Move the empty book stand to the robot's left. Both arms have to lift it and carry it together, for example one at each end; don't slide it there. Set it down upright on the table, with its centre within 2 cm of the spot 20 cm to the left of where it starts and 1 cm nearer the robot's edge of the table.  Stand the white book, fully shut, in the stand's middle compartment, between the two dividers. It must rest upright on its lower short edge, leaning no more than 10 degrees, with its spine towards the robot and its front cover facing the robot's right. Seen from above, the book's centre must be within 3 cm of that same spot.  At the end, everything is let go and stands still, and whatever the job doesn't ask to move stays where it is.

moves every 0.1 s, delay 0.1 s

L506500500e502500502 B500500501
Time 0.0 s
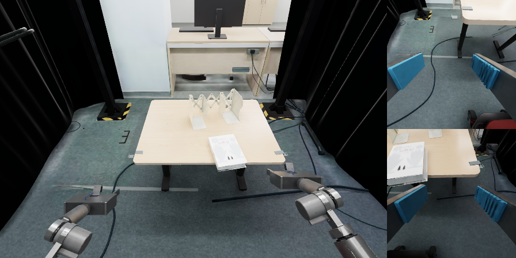C541 R591667369498567574600503500074e600628249 L408682353499567574600501500075e405632233 E500541

R501497501 L523503501497500499500e508501507
R501497501 L543501503495500499500e514501516
L558493505496500500500e520500521
L565482507498499501500e525499524
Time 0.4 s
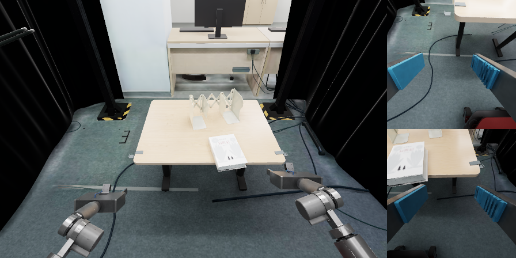C541 R591667369498567574600503500074e599628249 L423681354498571571600501501075e409631238 E500541

L567467509502497502500e529496528
L564452510506495503500e530494529
L558441510510494503500e530491528
L551434509514494502500e528490525
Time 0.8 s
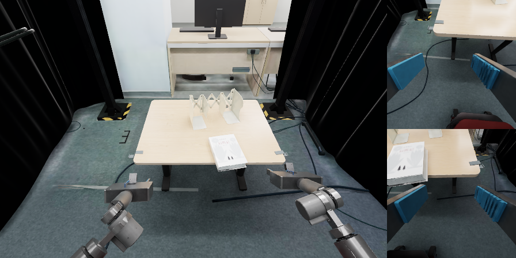C541 R591667369498567574600503500074e599628249 L448663358490565575599504510075e420629249 E500541

L541435506515494500500e524490521
L530446502513495499500e519491516
L518467500508497499500e512494509
L508488500e506497504
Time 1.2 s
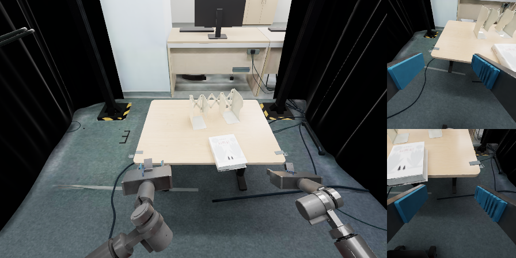C541 R591667369498567574600503500074e599628249 L461641360484550585598500518075e428626256 E500541

L503498500
L502500500
L502501500
L502501500
L502501500
hold
R488496503501499500500e498499503
R457483510503496500500e490498511
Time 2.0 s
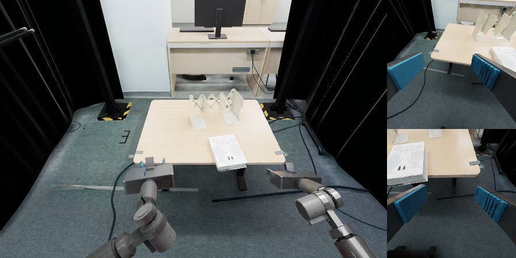C541 R590667369498567574600503500074e598628250 L461641360484550585598500518075e429626256 E500541

R422467516506493499500e482495520
R400454515510490499500e476492524
R398448509512490499500e475491523
R412452502511492500500e478491520
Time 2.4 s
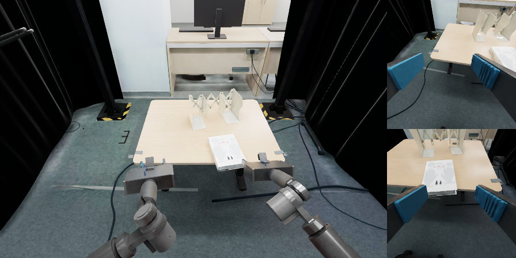C541 R552649374489556582599501512074e591626257 L461641360484550585598500518075e429626256 E500541

R444468499508494500500e486494513
R479487499504497500500e495498504
R497497500
hold
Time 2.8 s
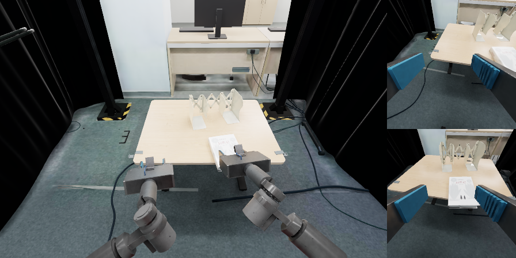C541 R536640374484550585598501518074e587624261 L461641360484550585598500518075e429626256 E500541

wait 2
B505498501
B509496501
B513493501
B516492501
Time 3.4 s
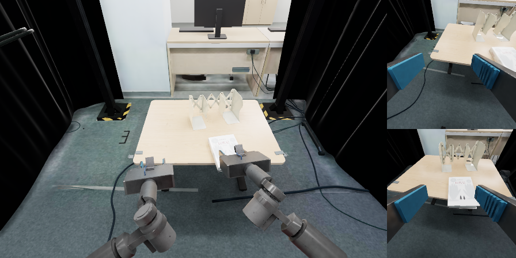C542 R539636375484550585598501518074e588620262 L463637362484550585598500518075e430622258 E500541

B516491501
B517492502
B516491502
B516492502
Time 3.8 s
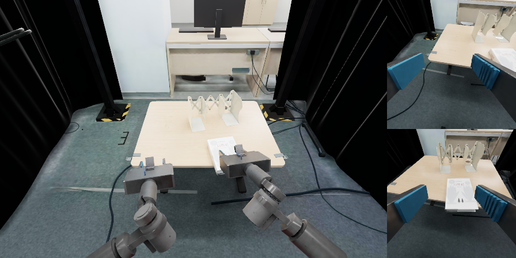C542 R536641375484550585598501518074e586625262 L461642361484550585598500518075e428627258 E500541

B516491501
B516492501
B517491501
B517491501
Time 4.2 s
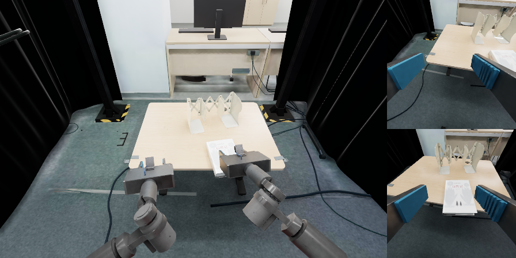C542 R540637374484550585598501518074e590620261 L465637361484550585598500518075e432623257 E500541

B517491501
B516491502
B516492501
B516492502
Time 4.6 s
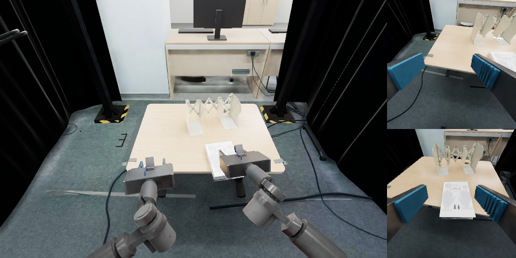C542 R534642377483550585598501519074e585625264 L459642362484550585598500519075e427627259 E500541

B516492502
B516492501
B516491501
B516491501
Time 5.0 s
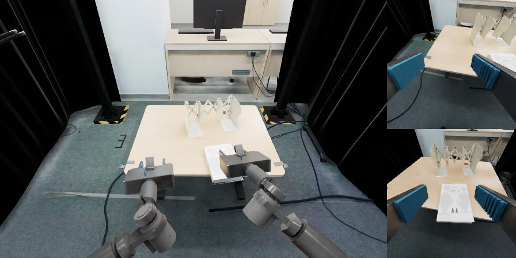C542 R536642374484550585598501517074e585626261 L461643361485550585598500517075e427628258 E500541

B516491502
B516491502
B516492501
B517492501
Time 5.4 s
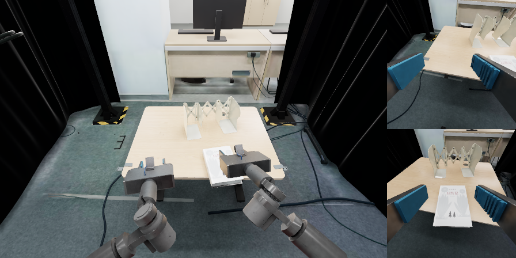C541 R532639377485550585598501517074e581623264 L457639364485550585598500517075e423625261 E500541

B517492501
B517491502
B516491502
B516491501
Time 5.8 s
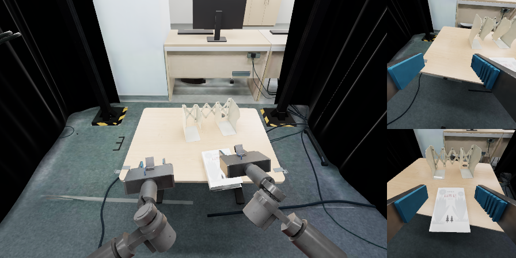C542 R537642374485550585599501517074e585626261 L461643362485550585599500517075e427628258 E500541

B516492501
B516492502
B516492502
B516491501
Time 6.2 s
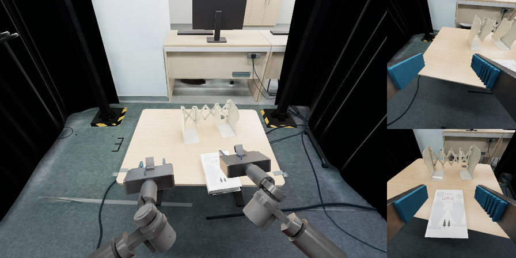C541 R536641375484550585598501518074e586624262 L461641361484550585598500518075e428626258 E500541

B516491501
B516491501
B517491502
B517492502
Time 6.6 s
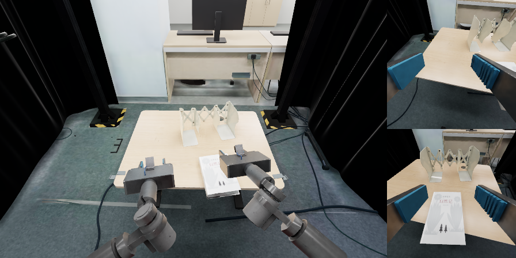C542 R535638373485550585599501517074e584622260 L460639360485550585599500517075e426624257 E500541

B517492502
B516492501
B516491501
B516491501
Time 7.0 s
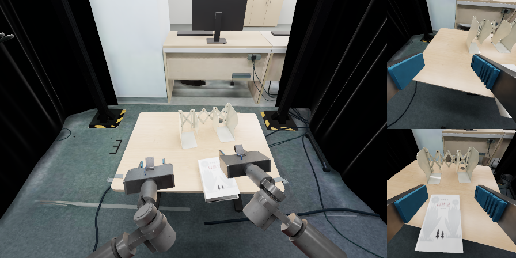C542 R538648371484550585598501518074e588631258 L462648357484550585598500518075e430633254 E500541

B516491501
B516491501
B516492502
B516492502
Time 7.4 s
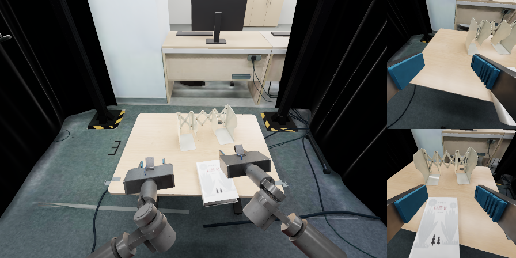C541 R536641375484550585598501518074e586624262 L461641362484550585598500518075e427626258 E500541

B516492502
B516491501
B516491501
B517491501
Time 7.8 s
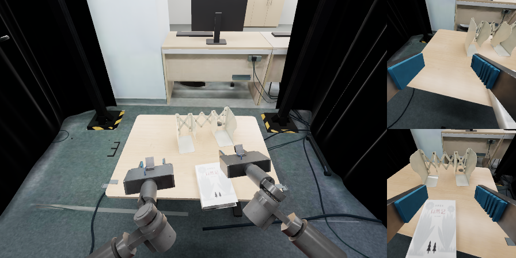C541 R536635380484550585598501518074e586618268 L460635367484550585598500518075e428620263 E500541

B517491501
B517492502
B516492502
B516492502
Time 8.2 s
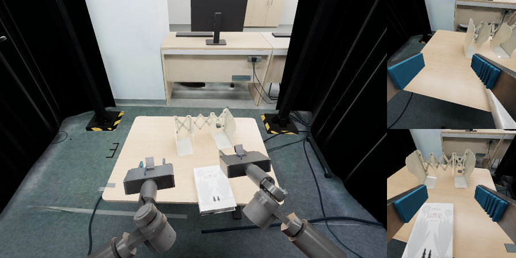C542 R539641374485550585599501517074e587625260 L463641361485550585599500517075e429627257 E500541

B516491501
B516491501
B516491501
B516491501
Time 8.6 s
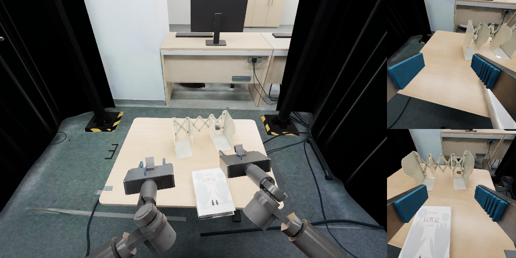C542 R539640376485550585599501517074e588624263 L464641363485550585599500517075e429626260 E500541

B516492502
B516492502
B516492502
B516491501
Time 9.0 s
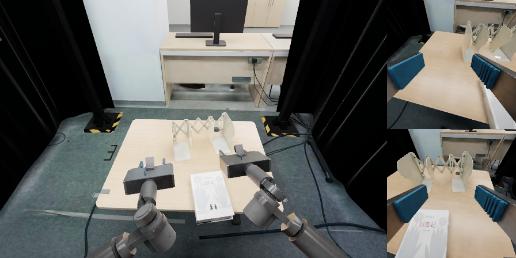C542 R536640377484550585598501518074e586624264 L461641364484550585598500518075e428626260 E500541

B516491501
B517491501
B517491502
B517492502
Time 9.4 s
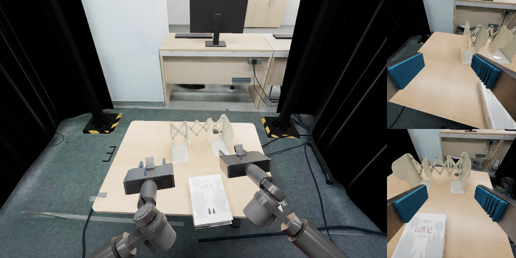C541 R536640380484550585598501518074e586624267 L460640366484550585598500518075e428626262 E500541

B516492501
B516492501
B516491501
B516491502
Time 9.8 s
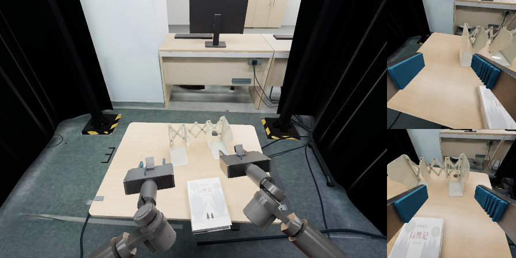C541 R534643373485550585599501517074e583626260 L459643360485550585598500517075e425628257 E500541

B516491502
B516491501
B516492501
B516492502
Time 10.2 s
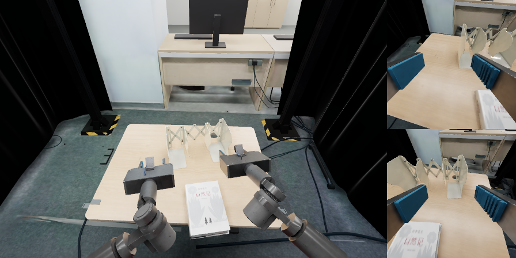C542 R538645375485550585598501517074e587629262 L462646362485550585598500517075e429631259 E500541

B516492502
B516491501
B517491501
B517491501
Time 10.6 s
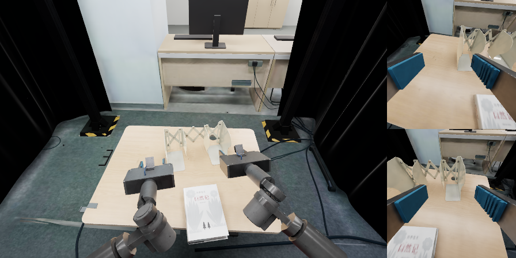C541 R538641378483550585598501519074e588625265 L462642363484550585598500519075e430627260 E500541

B517491502
B516491502
B516492501
B516492501
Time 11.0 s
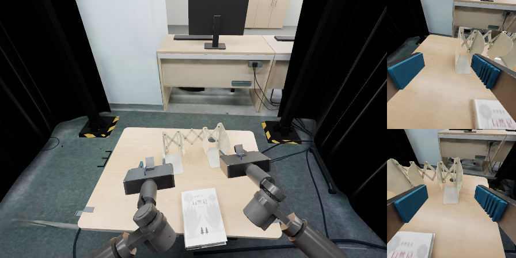C541 R541642378484550585598501518074e591625265 L466642364484550585598500518075e433627260 E500541

B516492501
B516491502
B516491502
B516491502
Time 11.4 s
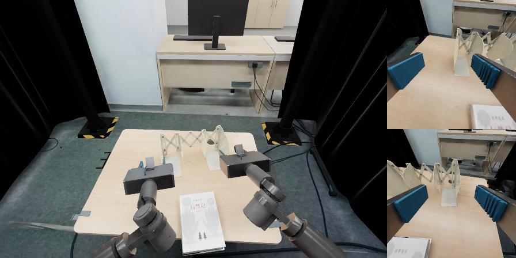C541 R538641373484550585598501518074e588625260 L463642359484550585598500518075e430627256 E500541

B516492501
B516492501
B516492501
B517491502
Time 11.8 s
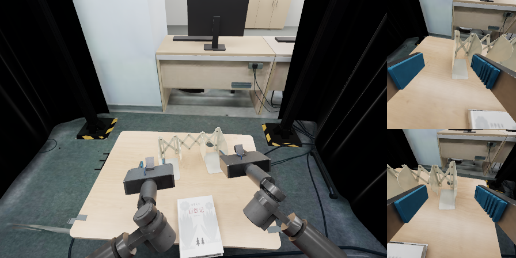C541 R536639377483550585598501519074e587622265 L461639362483550585598500519075e429624259 E500541

B517491502
B512493501
B507496500
hold
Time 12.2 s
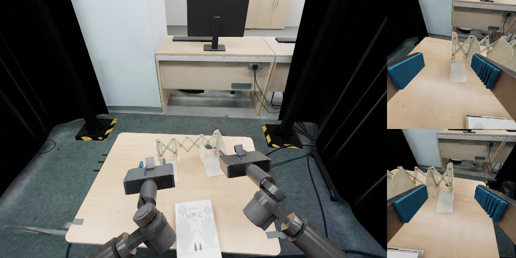C542 R538640376484550585598501519074e588623263 L462640362484550585598500519075e430625258 E500541

hold
hold
E500575
E500575
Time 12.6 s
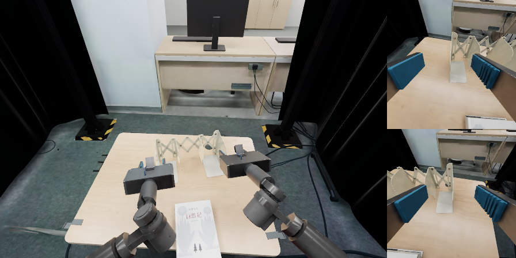C542 R537640376484550585598501519074e588623263 L462640362484550585598500519075e430625258 E500545

E500531
hold
hold
hold
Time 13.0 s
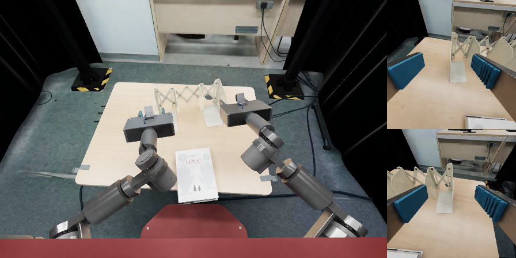C556 R537634376483550585598501519074e587617264 L461634361484550585598500519075e429619258 E500556

R499504505500500500495 L500504504500500500494
R498507510500500500495 L499507509500500500494
R498507511 L498507512
R499505507 L499504508
R499505508500500500493 L499505508500500500494e492497512
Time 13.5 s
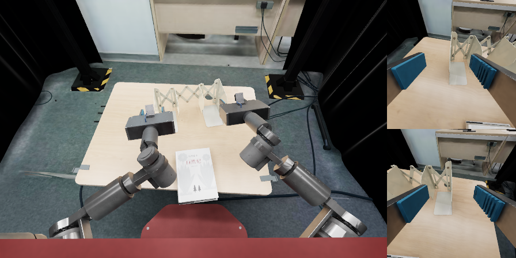C556 R537637379484550585598500518071e587616266 L461636365484550585598500519070e428619260 E500556

R498507510500500500493e503494511 L498507510500500500494e491496514
R498508511e504494512 L498507512
R500505508 L499505508
R500505508500500500493 L499505508500500500494
